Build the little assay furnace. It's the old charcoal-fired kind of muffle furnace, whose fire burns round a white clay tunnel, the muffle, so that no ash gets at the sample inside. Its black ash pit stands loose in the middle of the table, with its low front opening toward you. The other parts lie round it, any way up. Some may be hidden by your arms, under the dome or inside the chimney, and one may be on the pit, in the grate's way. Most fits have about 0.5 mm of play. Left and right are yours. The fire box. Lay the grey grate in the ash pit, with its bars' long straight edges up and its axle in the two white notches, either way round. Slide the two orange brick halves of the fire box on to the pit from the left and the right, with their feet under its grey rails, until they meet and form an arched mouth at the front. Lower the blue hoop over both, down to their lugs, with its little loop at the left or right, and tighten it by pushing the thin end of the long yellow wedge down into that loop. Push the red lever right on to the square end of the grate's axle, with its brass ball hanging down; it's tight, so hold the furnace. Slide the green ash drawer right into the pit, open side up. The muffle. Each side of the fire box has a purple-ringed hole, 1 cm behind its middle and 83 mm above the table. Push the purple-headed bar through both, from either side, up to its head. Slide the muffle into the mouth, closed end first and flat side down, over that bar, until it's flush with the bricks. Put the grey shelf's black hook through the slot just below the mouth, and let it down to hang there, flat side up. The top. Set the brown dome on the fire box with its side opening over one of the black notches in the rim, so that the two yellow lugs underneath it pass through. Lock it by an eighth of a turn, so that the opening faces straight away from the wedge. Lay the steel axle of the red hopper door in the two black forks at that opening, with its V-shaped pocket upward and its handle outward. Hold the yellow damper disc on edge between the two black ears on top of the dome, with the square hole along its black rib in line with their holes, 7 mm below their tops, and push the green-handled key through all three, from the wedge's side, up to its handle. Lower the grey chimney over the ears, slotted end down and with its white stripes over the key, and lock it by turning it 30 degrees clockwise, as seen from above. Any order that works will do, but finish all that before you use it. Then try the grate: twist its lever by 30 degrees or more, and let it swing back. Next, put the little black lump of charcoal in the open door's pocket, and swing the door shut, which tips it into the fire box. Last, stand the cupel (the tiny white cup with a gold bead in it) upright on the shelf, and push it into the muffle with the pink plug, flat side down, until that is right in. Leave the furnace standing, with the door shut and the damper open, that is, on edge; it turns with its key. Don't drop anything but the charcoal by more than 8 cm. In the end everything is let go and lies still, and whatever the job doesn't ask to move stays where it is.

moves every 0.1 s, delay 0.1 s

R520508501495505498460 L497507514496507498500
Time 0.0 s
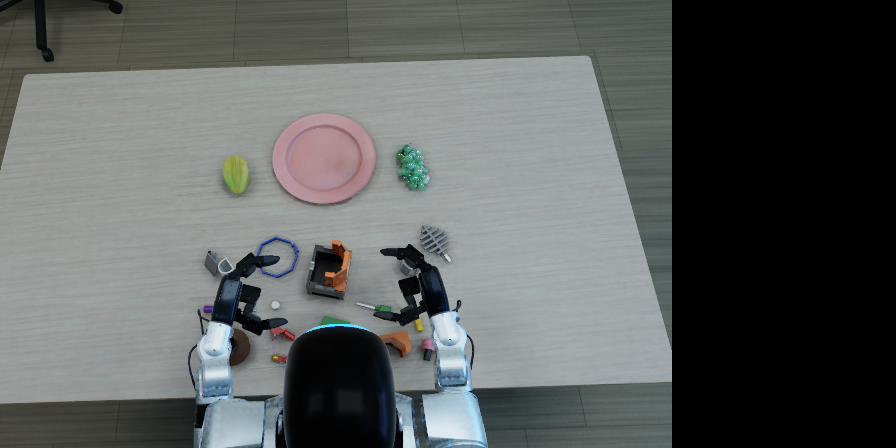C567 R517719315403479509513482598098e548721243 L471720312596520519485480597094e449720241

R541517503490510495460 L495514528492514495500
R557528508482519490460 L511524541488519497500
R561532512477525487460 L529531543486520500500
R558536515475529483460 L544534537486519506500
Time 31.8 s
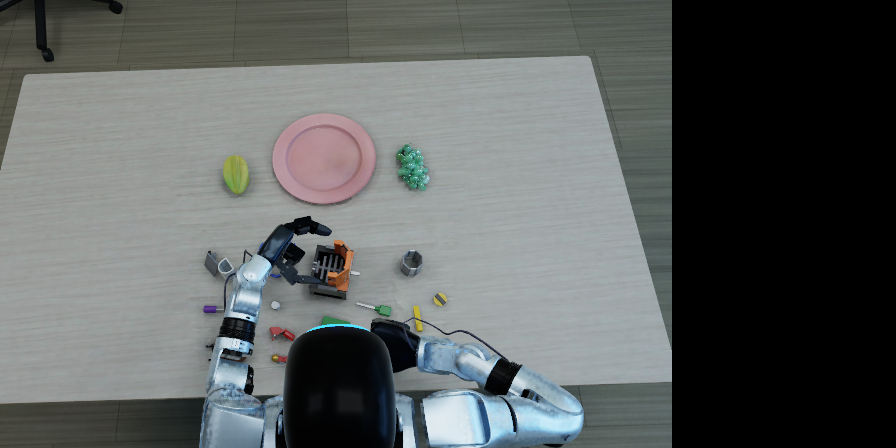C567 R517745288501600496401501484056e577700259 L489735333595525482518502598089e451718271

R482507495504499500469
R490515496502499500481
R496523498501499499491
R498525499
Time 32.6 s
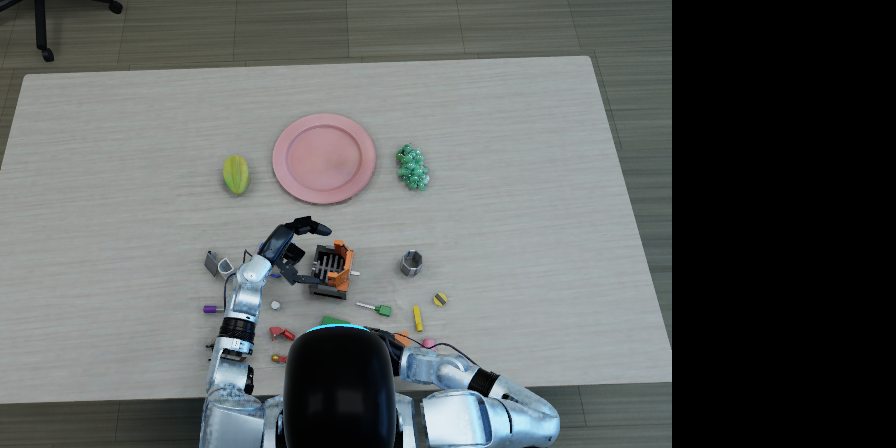C567 R514755287502600499401502484018e572707257 L489735333595525482518502598089e451718271

R497501499500499501484
R497500498
R497500498
R497500498
R498500498
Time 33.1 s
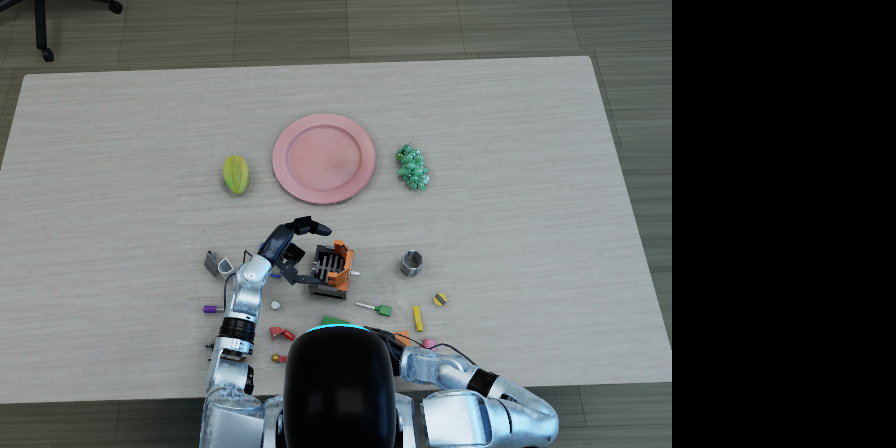C567 R513756288501600499401501484006e572707257 L489735333595525482518502598089e451718271

R499500498
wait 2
R499493499
R499486499
R500475500
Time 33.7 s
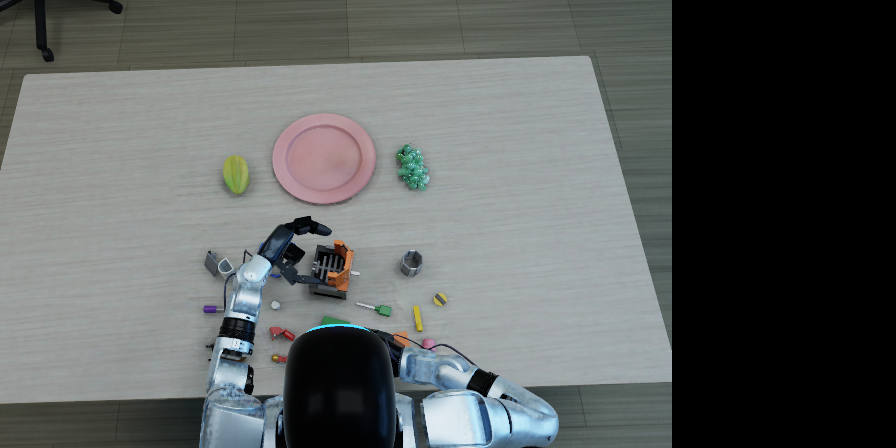C567 R513754287502600499402502483006e573706258 L489735333595525482518502598089e451718271

R500468502
R500472502
R498479502
R499489503
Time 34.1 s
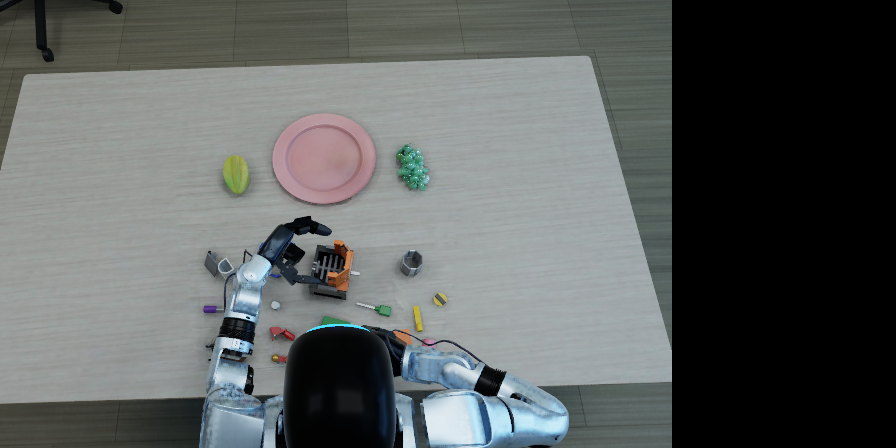C567 R513746286502600499402501483005e575704259 L489735333595525482518502598089e451718271

R500494503
R501497503
R501498502
R501498502
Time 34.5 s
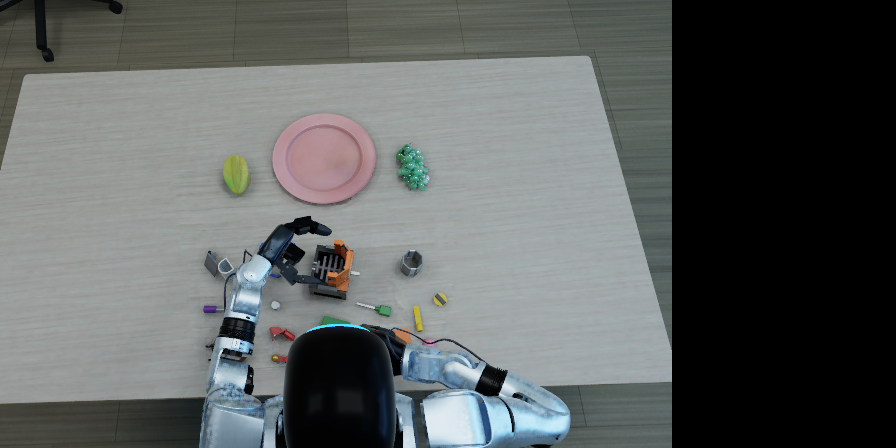C567 R513745287501600499402501483005e575703259 L489735333595525482518502598089e451718271

R501498502
R501499502
hold
hold
hold
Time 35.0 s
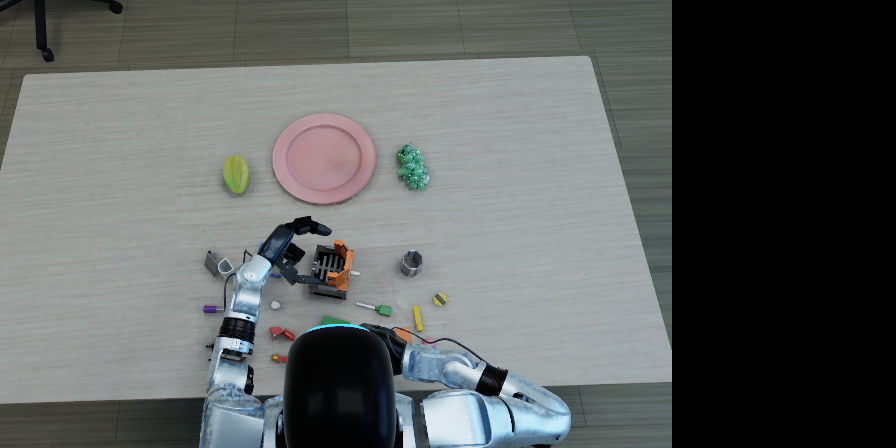C567 R513744287501600498401500484005e575703259 L489735333595525482518502598089e450719268

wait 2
R496488502493507506498 L483497487502500493500
R492476505486513513498 L466495473504500486500
R488474508479519520498 L465487451506497475500
R486479510475522523498 L475478439508494468500
R486485513473523525498 L492466437509489465500
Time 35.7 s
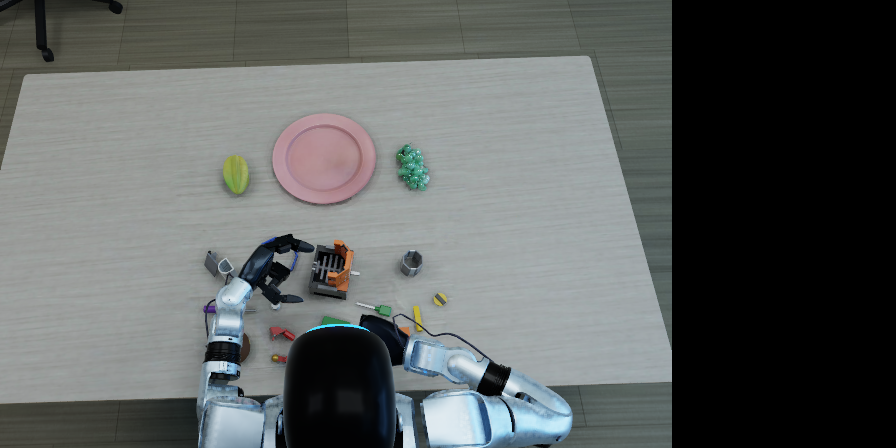C567 R509737289481596480402481504005e575703259 L480734317599502486514497599089e450720256

R488489515472523526498 L501458443509486466500
R490490516472523527498 L511463463506489477500
R491490517472522527498 L516473480504493487500
R493491519472521527498 L514486493502498495500
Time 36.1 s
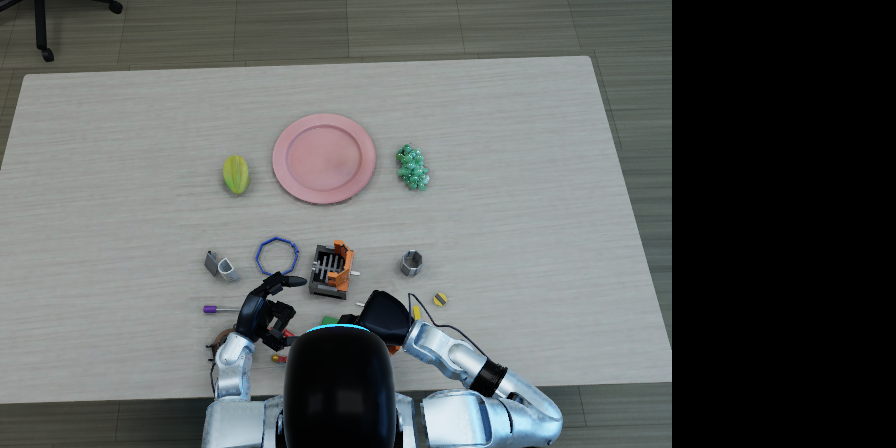C567 R505733294446574460417461540005e572707258 L481722303596473500496486599089e456721237

R494491519472520528498 L508497495
R496491520472519529498 L503503496
R498491520472518530498 L502504496
R499490520473517531498 L502504496
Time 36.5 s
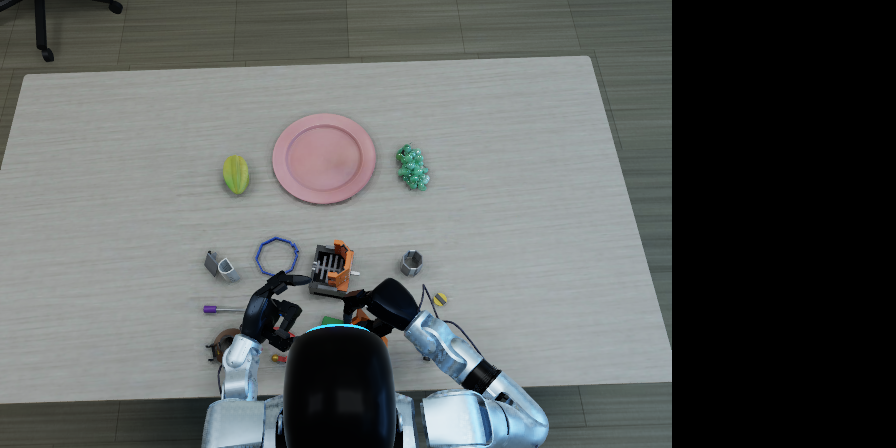C567 R503731300417536457444457571005e568711257 L483720303596471500496485599089e457721236

R500490520473516531498 L502504496
R501490520474516532498 L502503497
R502491520474515532498 L501501498
R500491518476513532498
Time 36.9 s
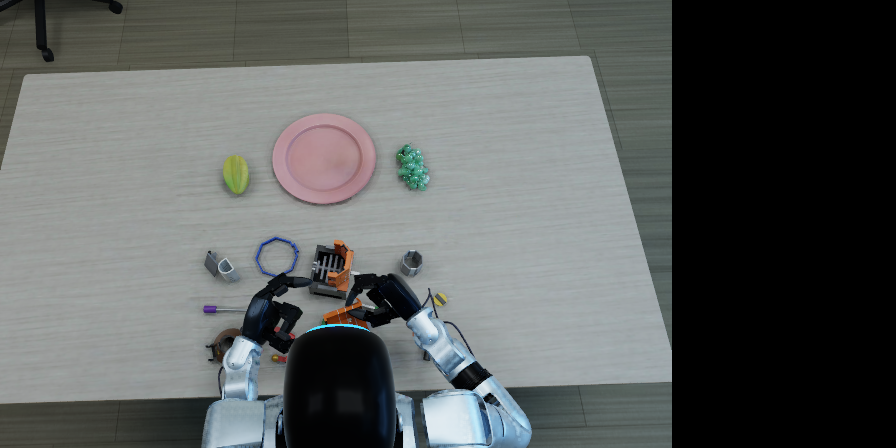C567 R503728307405490471475470592005e563716255 L483721302596471500496486599089e458720235

R498491517478512531498
R493491511485509523498
R489491507490506515498
R491494502495502507498
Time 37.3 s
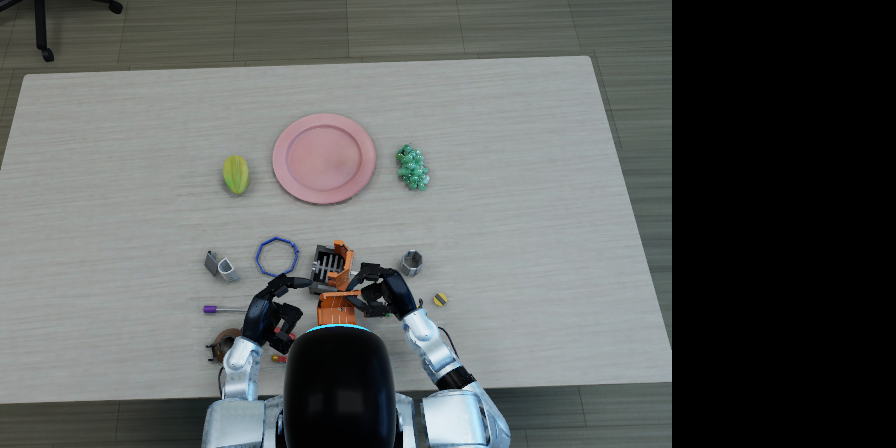C567 R502726312410458488494486599005e557719254 L483721302596471500496487599089e458720235

R493495500498500503498
R495496499
R496497499
R496497499
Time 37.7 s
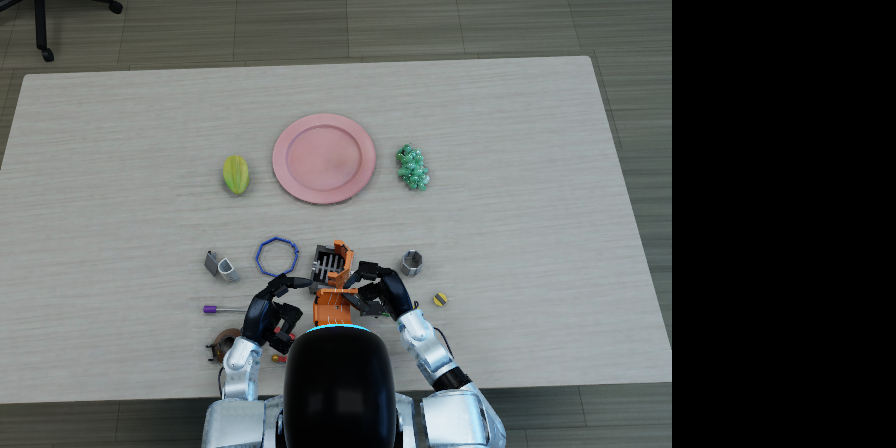C567 R501725312411456490495489599005e556720254 L483721302596471500496486599089e458720235

R496497499
R497497499
R498497499
R499498499
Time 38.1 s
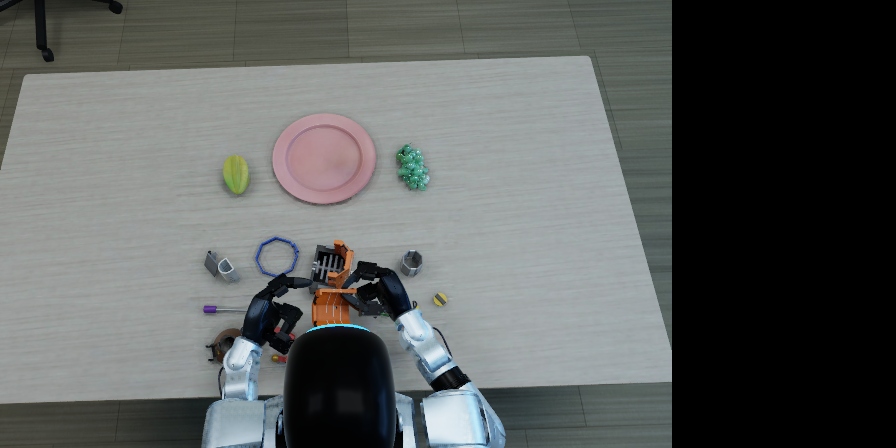C567 R500725312411456490494488599005e556720254 L483721302596471500496486599089e458720235

hold
hold
hold
hold
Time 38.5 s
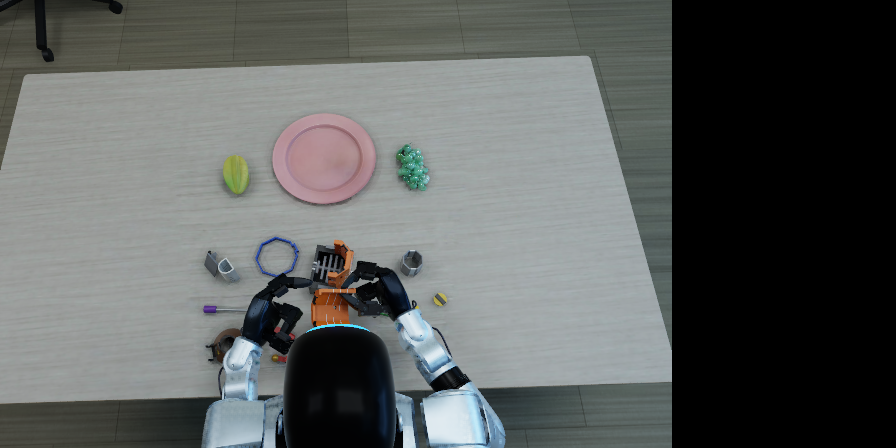C567 R500724312411455489494488599005e556720254 L483721302596471500496486599089e458720235

L508498500500501500500
L515496499501502499500
L519494499
L519494499
L517494499
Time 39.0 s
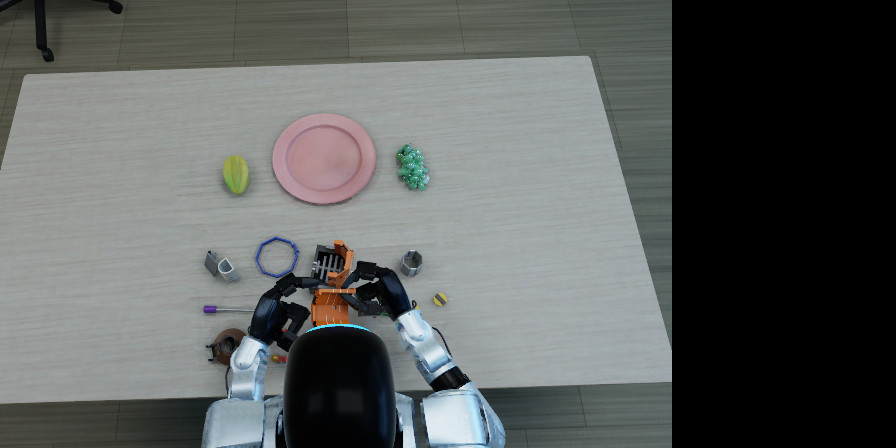C567 R500724312411456489494488599005e556720254 L488720302595470498497486599089e460721235

L516495499
L511496500500500500460
L506498500500500500460
L503499500500500500460
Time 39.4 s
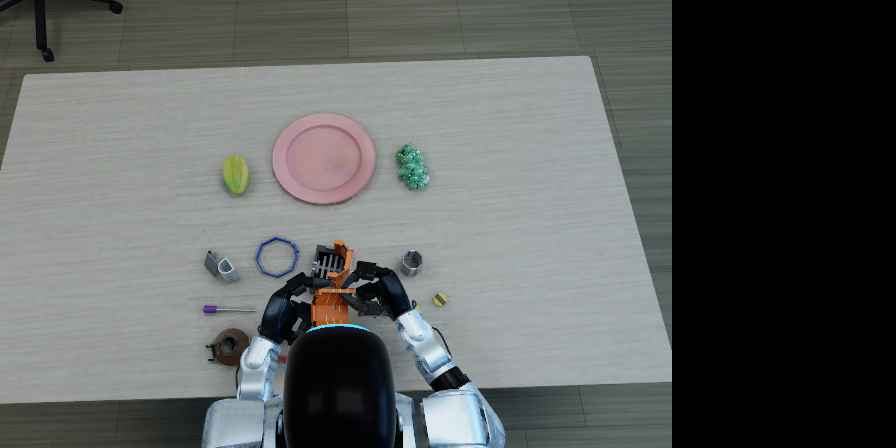C567 R500724312411456490495488599005e556720254 L492719302596471498497486599079e461721235

L502499500500500499460
L502499500500500499460
L502499500500500499460
hold
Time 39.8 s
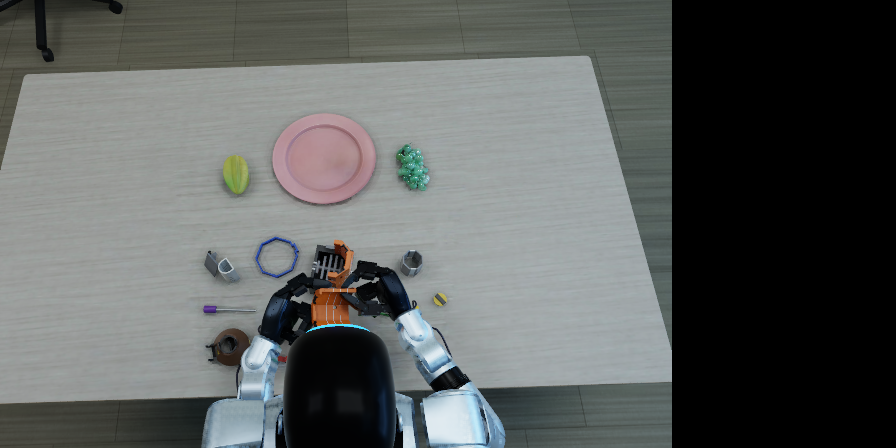C567 R500724312411456490495488599005e556720254 L492719302596471499497486599079e461721235

hold
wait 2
R499500499500499500526
R500500499500499500526
R500500500500500500520
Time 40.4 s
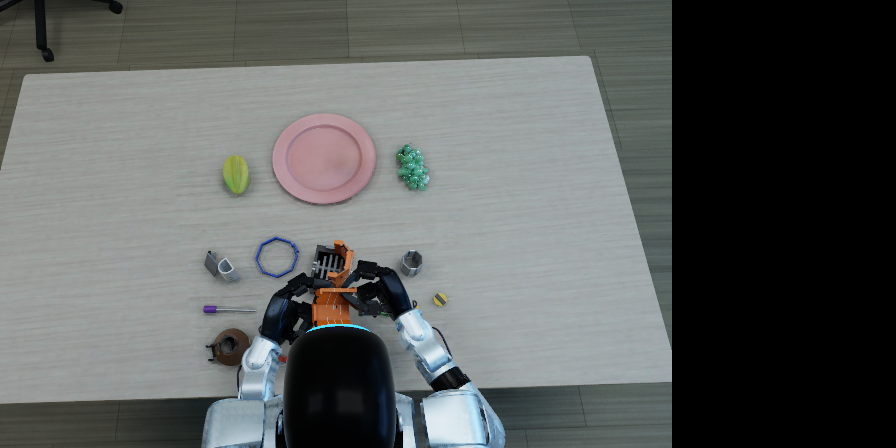C567 R500724311411455488493488599012e556720254 L493718302595470498497486599079e462721235

R502500503500502500513 L498500501
R502500503500502500510 L498501501
R501500502500501500508 L498501500
R501500502500501500507
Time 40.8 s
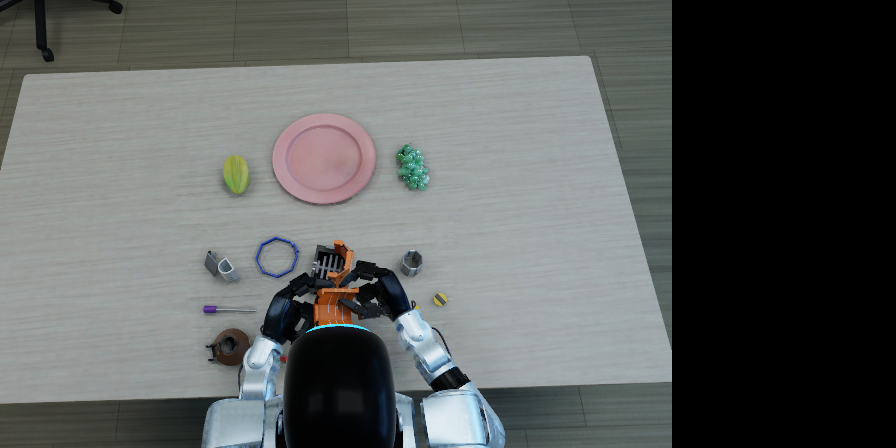C567 R500724311411455488493488599020e556720254 L493718302595470498498486599079e462721235

R501500501500501500506
R501500501500501500506
R506503501500500500506
R512506501500500500505
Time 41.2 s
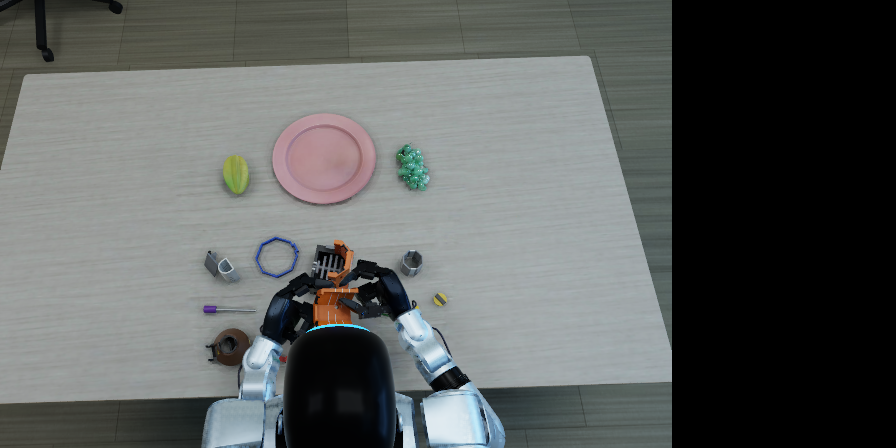C567 R500724312411456490495488599020e556720254 L493718302595470498498486599079e462721235

R520510501500500500505
R525511502500500501505
R521510502500500501505
R517507502500500501505
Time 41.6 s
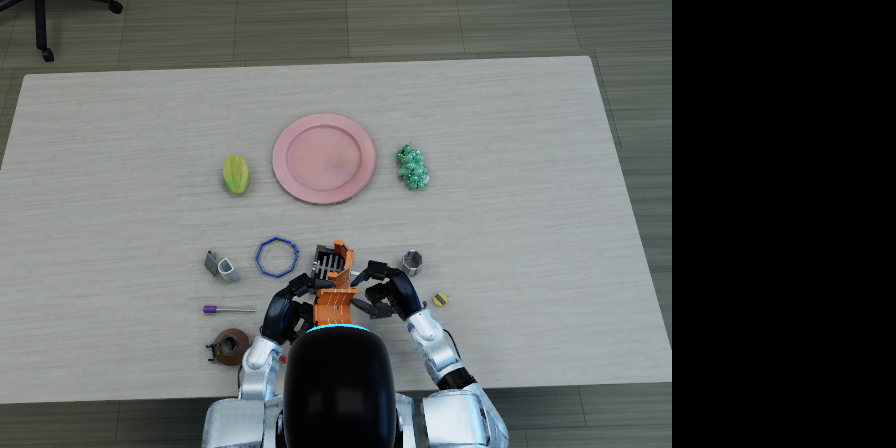C567 R507728312411455489494487599021e557719253 L493718302595470498497486599079e462721235

R510504501500500500505
R505501501500500500505
R502500500500500500505
R502500500500500500505
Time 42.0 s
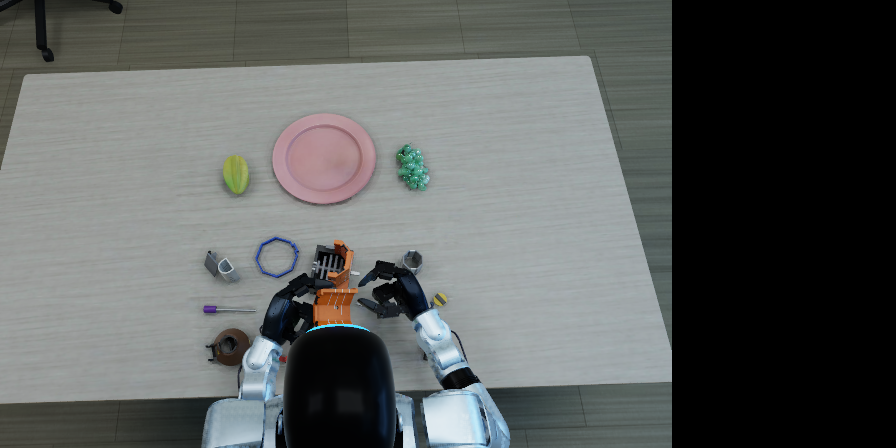C567 R509729313411456489494487599021e558719253 L493718302595470498498486599079e462721235

R502500500500500500505
R502500500500500500505
R501500500500500500505
R501500500500500500505
R500500500500500500505
R510509501506500490505 L497481509500501508490
R521518503512499480505 L495463517499501515490
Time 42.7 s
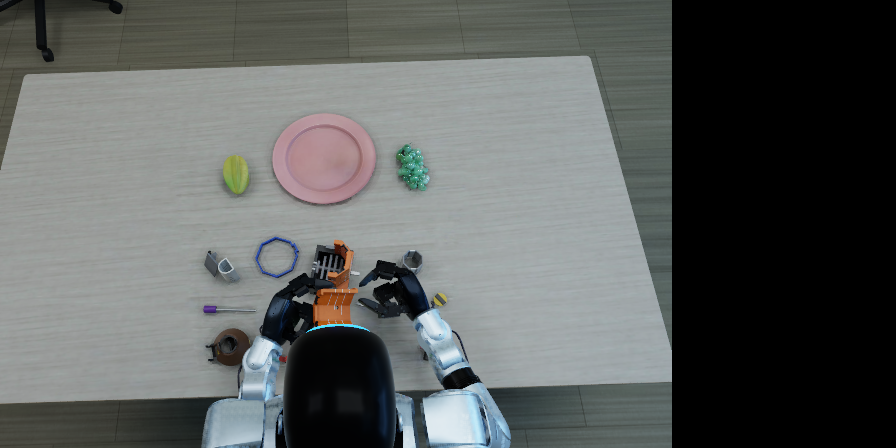C567 R510729313411457489494486599021e559718254 L492718302596472498498486599079e459721238

R522521503519497469505 L491469530499502528490
R517518503523496465505 L488486537498502535490
R512514502526494464505 L485511543496501541490
R511513502527493465505 L484523544496500542490
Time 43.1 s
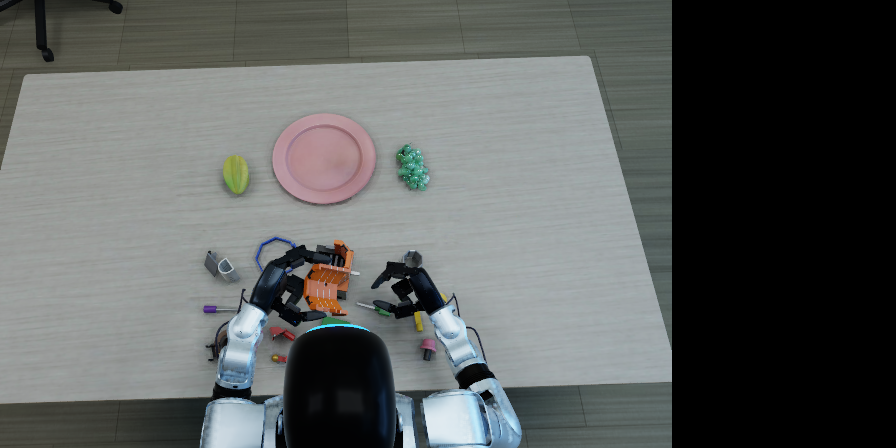C567 R517736313402497479481467593021e563716256 L490709314599510491510486599079e449720252

R510511502528491466505 L485536545496500542490
R510510501529489466505 L487543545496500543490
R511509499529486467505 L491550540497500539490
R511508498529484468505 L495554535498500535490
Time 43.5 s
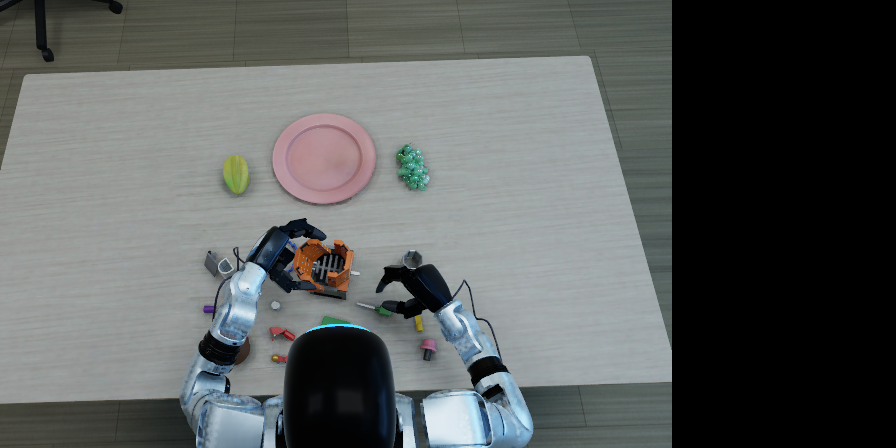C567 R520740313414543473453453574021e567713258 L487722328582556486518498598079e442715269

R512509497528481470505 L499544523500499523490
R513510496527480470505 L500530516502499514490
R516512494525477470505 L500512509503498505490
R518514492523476470505 L498500510503498502490
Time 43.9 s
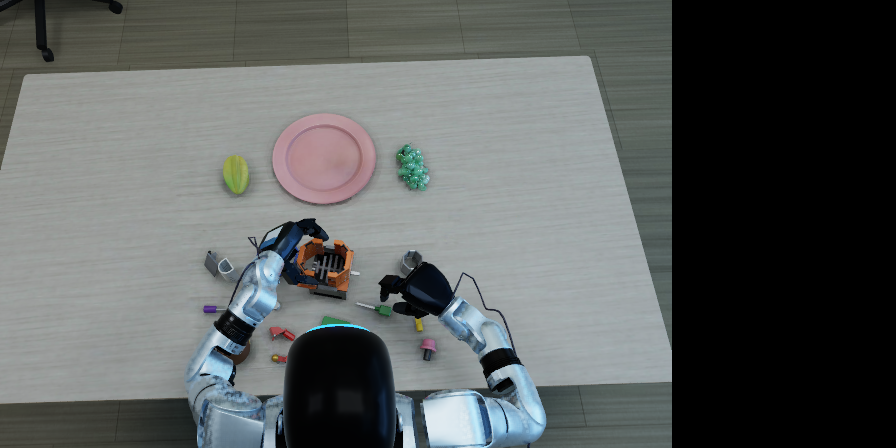C567 R525744311442578474422456544021e570709260 L488737331568571482520505598079e444713275

R522516490520473470505 L497493509504498501490
R525518489518472470505 L496493509503498501490
R530522489515473471505 L497492509504498500490
R532526488512474473505 L496492509503498500490
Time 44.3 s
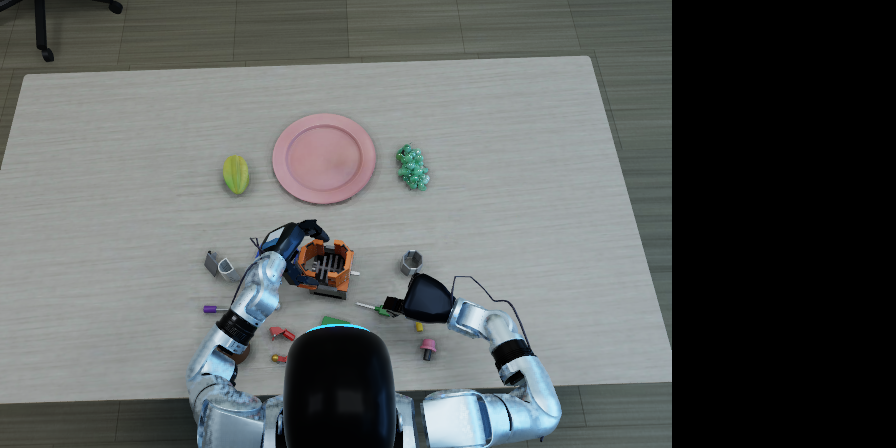C567 R533751306481596481402482507021e574704262 L489737332568571483520505598079e445713275

R525526491508482480505 L496493508503498500490
R518524495504488487505 L498495505
R510514499502495494505 L498498503
R505506502502499498505
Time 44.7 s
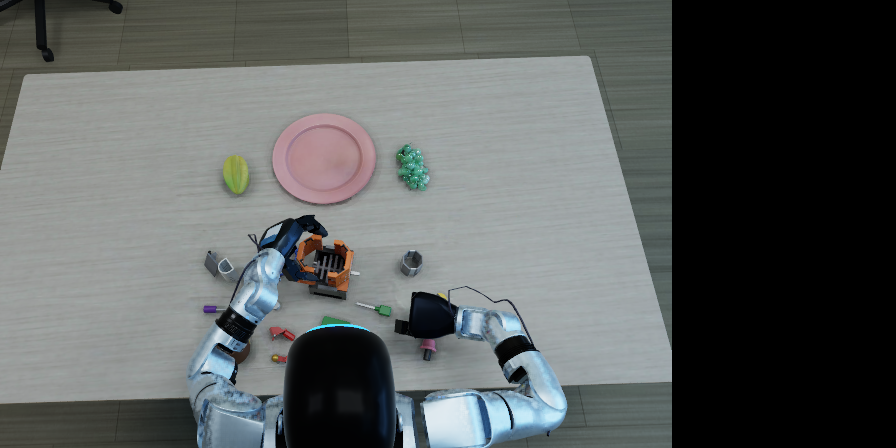C567 R540759303502599485401500488021e575703264 L488735333568572486518502598079e445713276

R502501503502501499505
R502500504501501500505
R501499503501501500505
R501500503501501500505
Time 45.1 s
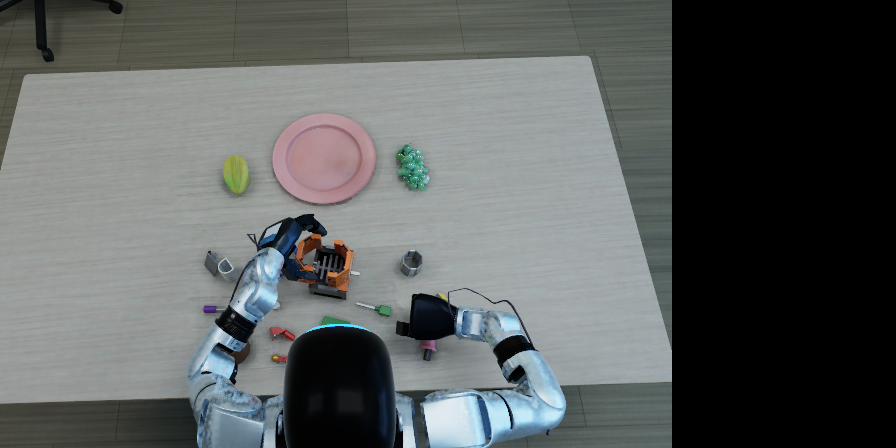C567 R540759303503599486401501488021e574703264 L488735334568572486518502598079e445713276

R500499502501501500505
R500499502501500500505
R501499502501500500505
R501499501500500500505
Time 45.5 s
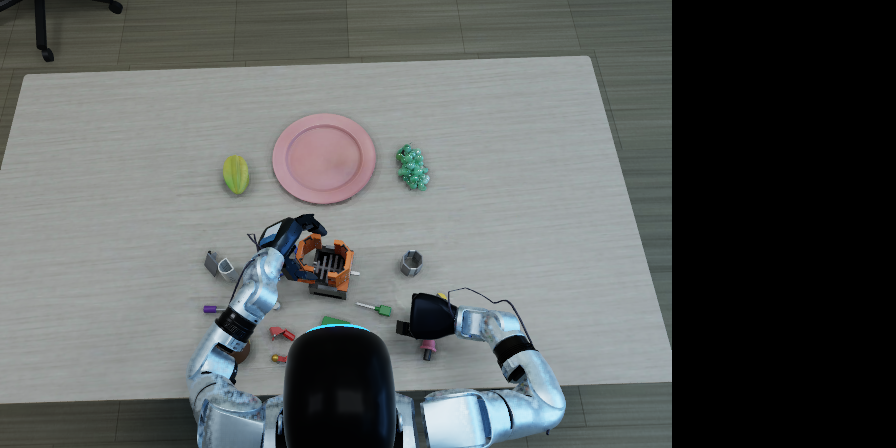C567 R540759303503599486401501488021e574703264 L487735334568572486518502598079e445713276

R501499501500500500505
R501500501500500500505 L501503499
R501500501500500500505 L502506499
R500500500500500500505 L503509499
R500500500500500500505 L503511498
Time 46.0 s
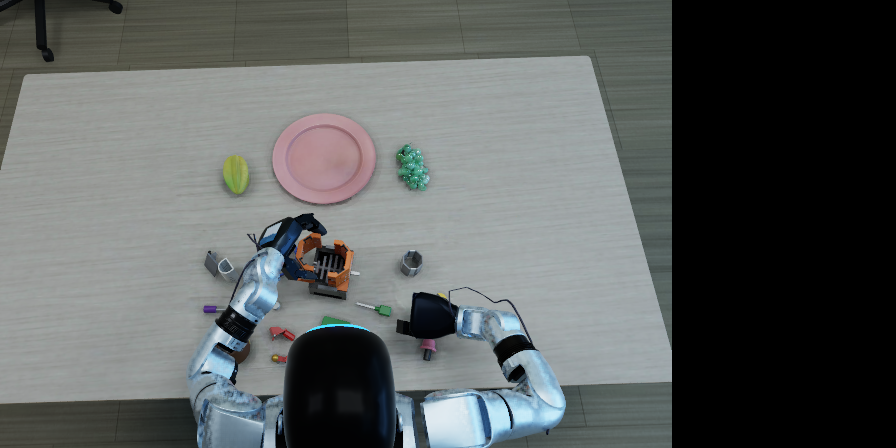C567 R540759304502599487401501488021e574703264 L488736334568572487518501598079e445713276

R500500500500500500505 L502509497
R500500500500500500505 L502506497
R500500500500500500505 L502504497
R500500500500500500505 L502504497
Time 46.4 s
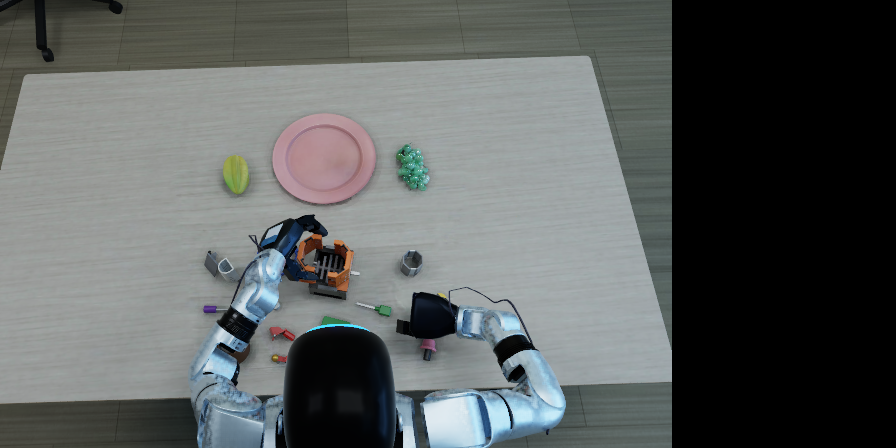C567 R540759304502599487401501488021e574703264 L488737334568572487518501598079e445713276

R500500500500500500505 L501503497
R500500500500500500505 L501503497
R500500500500500500505 L501502498
R500500500500500500505
R500500500500500500505
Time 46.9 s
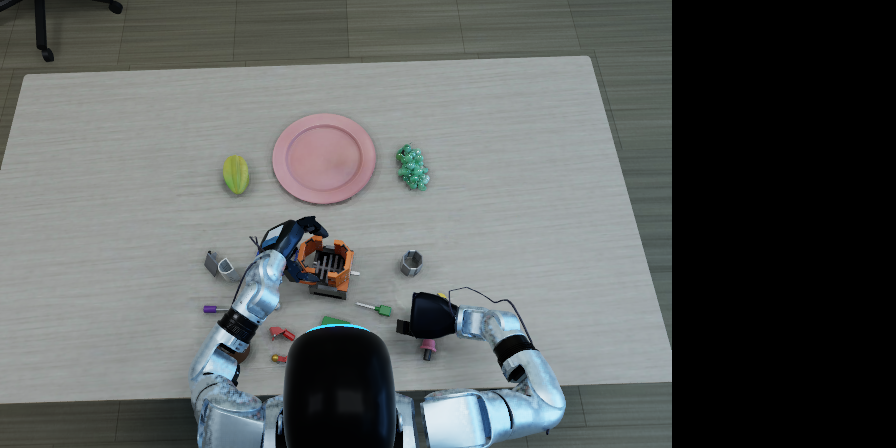C567 R540759304502599487401501488021e574703264 L488738334568572486518502598079e446714276

R500500500500500500505
R500500500500500500505
R500500500500500500505 L501501499
R500500500500500500505 L502502499
R500500500500500500505 L504501499
R500500500500500500505 L505501499
R500500500500500500505 L505501499
R500500500500500500505 L505501499
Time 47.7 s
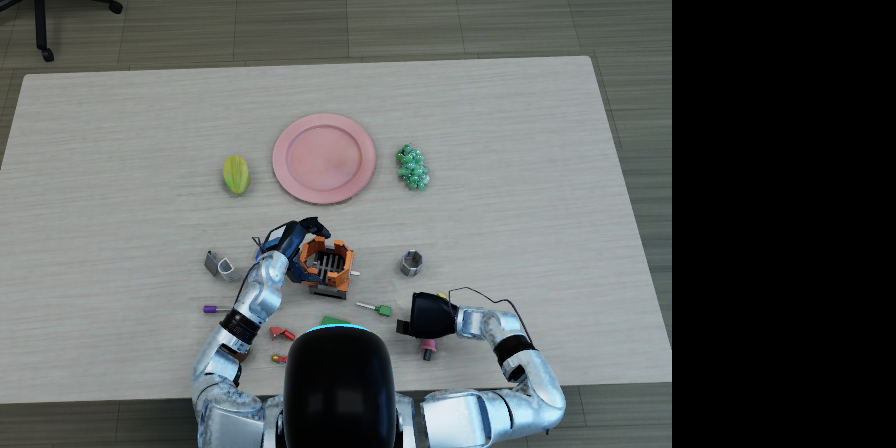C567 R540759304502599487401501488021e574703264 L489738333568572486518501598079e446714276

R500500500500500500505 L508501498
R500500500500500500505 L509501498
R500500500500500500505 L510501497
R500500500500500500505 L510501497
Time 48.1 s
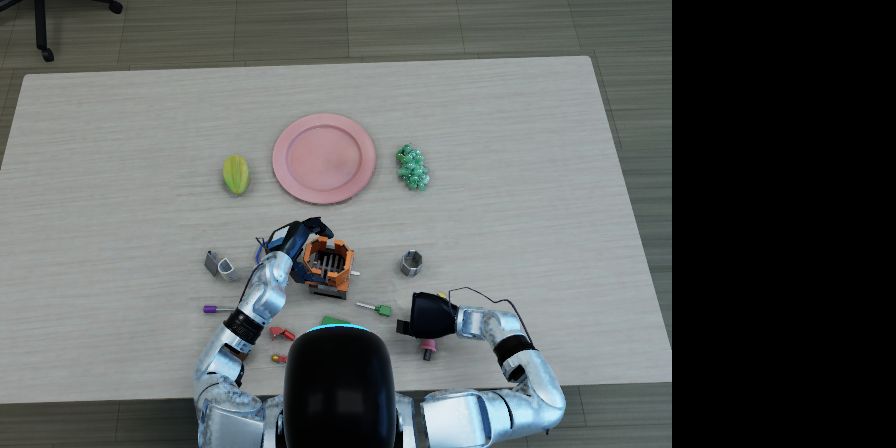C567 R540759304502599487401501488021e574703264 L491738333568572487518501598080e448714276

R500500500500500500505 L510501497
R500500500500500500505 L511501497
R500500500500500500505 L508501497
R500500500500500500505 L505501498
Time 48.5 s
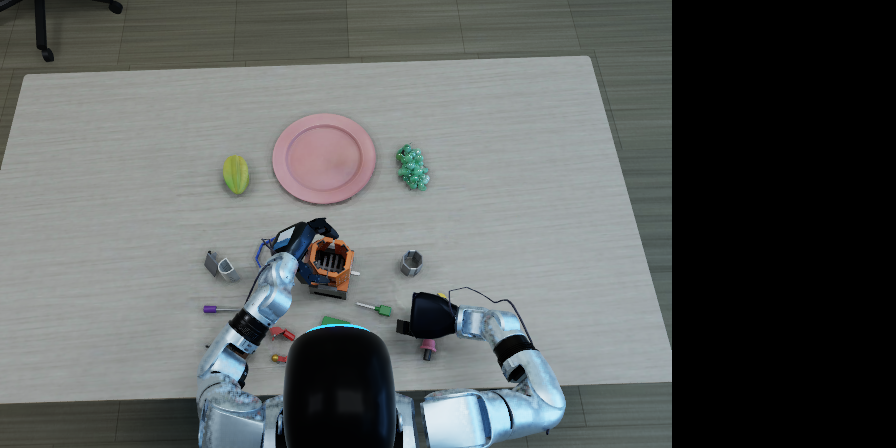C567 R540759304502599487401501488021e574703264 L494738333568572487517501599080e449715276

R500500500500500500505 L503500498
R500500500500500500505 L502500499
R500500500500500500505 L502501499
R500500500500500500505 L502500499
R500500500500500500505 L502501499
R500500500500500500505 L502501499
R500500500500500500505
R500500500500500500505
R500500500500500500505 L500501499500500500514
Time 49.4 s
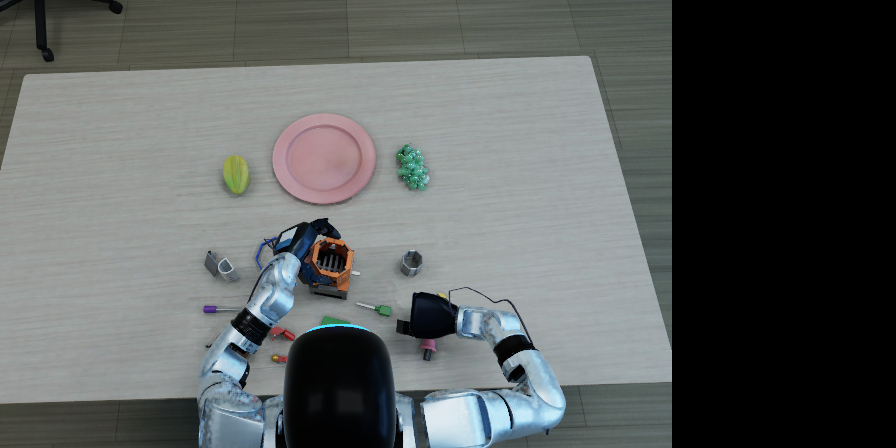C567 R540759304502599487401501488021e574703264 L495738333568572487518502598079e449715276

R500500500500500500505 L500500499500500500514
R500500500500500500505 L500500499500500500512
R500500500500500500505 L500500499500500499508
R500500500500500500505 L500500499500500499506
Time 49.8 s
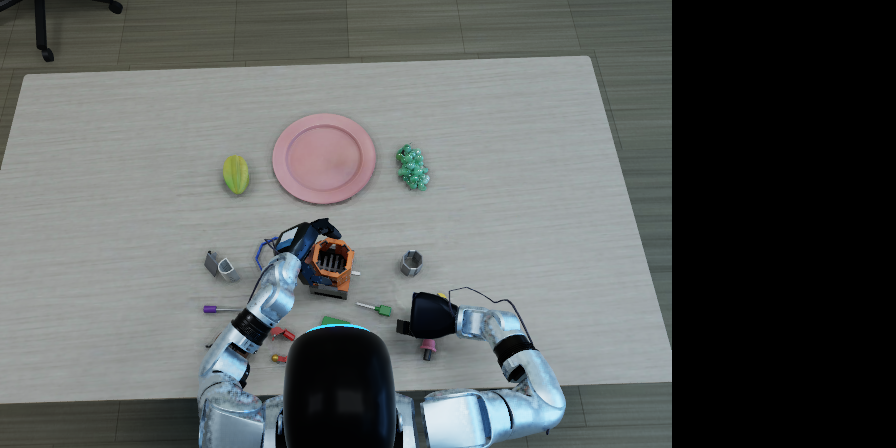C567 R540759304502599487401501488021e574703264 L495738333568572486518502598083e450715276

R500500500500500500505 L500500500500500500505
R500500500500500500505 L499498502501500500505
R500500500500500500505 L499498502501500500505
R500500500500500500505 L493492503501500500505
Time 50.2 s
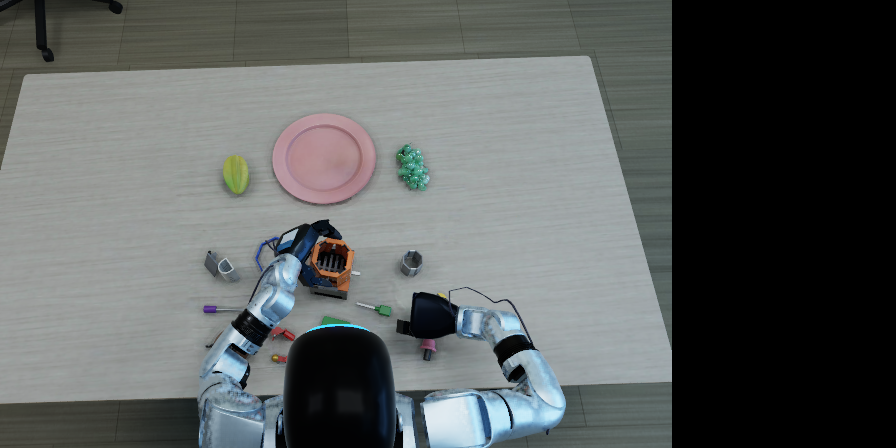C567 R540759304502599487401501488021e574703264 L495739332568572486518502598085e449715276

R500500500500500500505 L486485504
R500500500500500500505 L484482505
R500500500500500500505 L486484505
R500500500500500500505 L492490503
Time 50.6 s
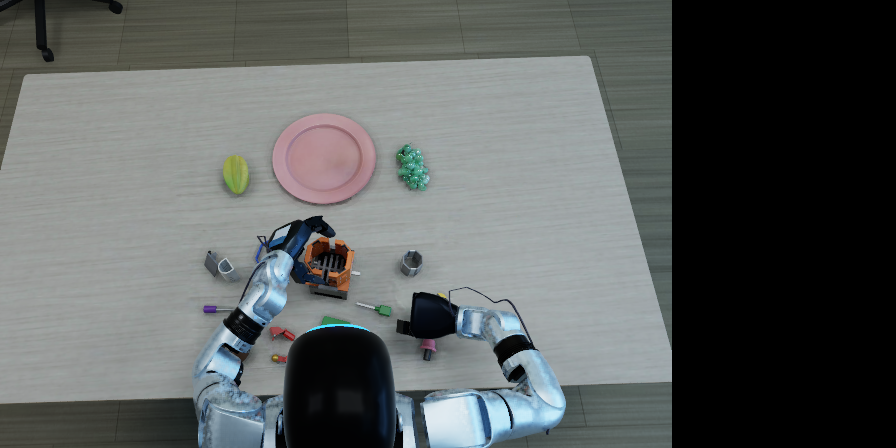C567 R540759304502599487401501488021e574703264 L491734333568572485519502598085e447714276

R500500500500500500505 L495495503
R500500500500500500505 L498497502
R500500500500500500505 L497498502
R500500500500500500505 L497499502
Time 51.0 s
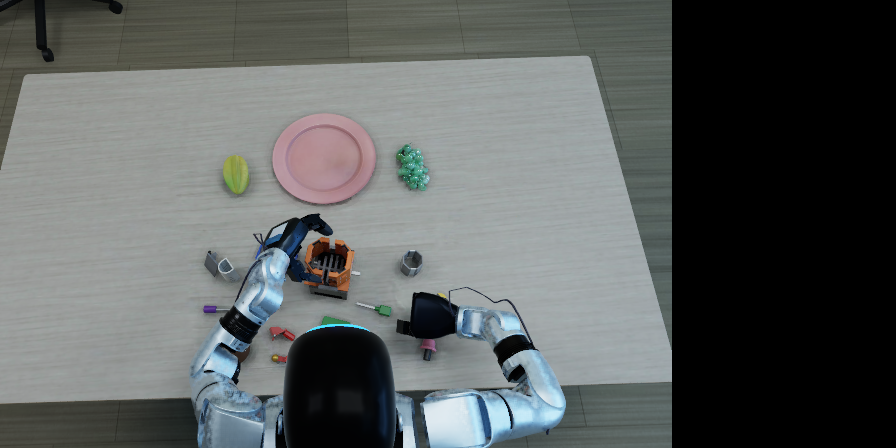C567 R540759304502599487401501488021e574703264 L490733333568571485519502598085e446713277

R500500500500500500505 L497499503
R500500500500500500505 L498499502
R500500500500500500505 L498500501
R500500500500500500505
